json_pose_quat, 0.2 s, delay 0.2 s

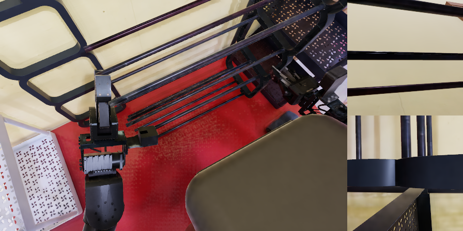R 295 -378 256, 97 1 -25, 0 -100 -4, 23. L 380 109 483, 56 -45 70, 78 0 -63, 25. Camera 156 67 848, 25 -13 -96, -46 -89 0
{"right": {"position": [0.295, -0.378, 0.256], "rotation": [0.016, -0.791, 0.012, -0.612], "gripper": 0.023}, "left": {"position": [0.380, 0.109, 0.483], "rotation": [0.596, -0.074, 0.383, -0.702], "gripper": 0.025}}

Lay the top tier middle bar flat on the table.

{"right": {"gripper": 0.000}, "left": {"position": [0.382, 0.109, 0.489], "rotation": [0.598, -0.073, 0.377, -0.703], "gripper": 0.000}}
